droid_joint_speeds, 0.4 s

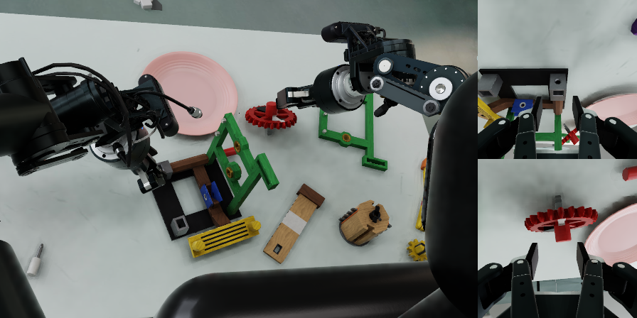R joints 82 -25 -13 62 -45 31 -21, 494 -188 98, 39 19 -90, -12 98 16, 45. L joints -76 22 19 -72 107 -18 -20, 389 70 63, 14 -48 -87, 96 27 1, 42. Camera 3 203 857, 42 -30 -85, -15 -95 27

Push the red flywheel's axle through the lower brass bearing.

[0.02, 0.15, -0.06, -0.11, -0.14, 0.07, 0.04, 0.48, 0.00, 0.00, 0.00, 0.00, 0.00, 0.00, 0.00, 0.51]
